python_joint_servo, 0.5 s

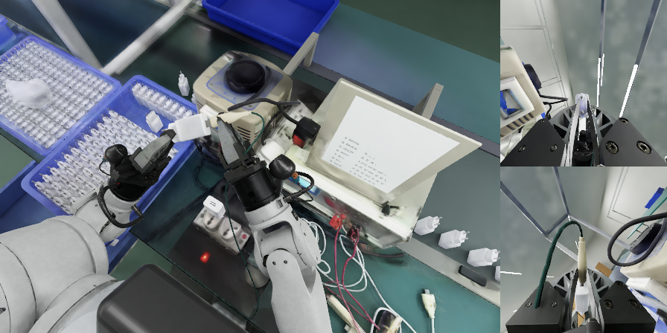R joints -90 -76 46 -124 73 12 5, 322 174 375, 43 81 39, 61 5 -79, 14. L joints 145 -82 -117 -128 -95 25 -55, 265 252 338, 76 -34 56, -61 -6 79, 14. Camera 120 -14 763, 36 23 -91, 54 -84 0
right.servo_j([-1.572, -1.335, 0.809, -2.167, 1.279, 0.211, 0.082])
right.gripper.move(0.014)
left.servo_j([2.531, -1.424, -2.036, -2.241, -1.665, 0.429, -0.953])
left.gripper.move(0.014)

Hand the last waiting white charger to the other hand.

right.servo_j([-1.578, -1.346, 0.784, -2.158, 1.257, 0.195, 0.085])
right.gripper.move(0.000)
left.servo_j([2.531, -1.424, -2.036, -2.240, -1.667, 0.427, -0.953])
left.gripper.move(0.000)
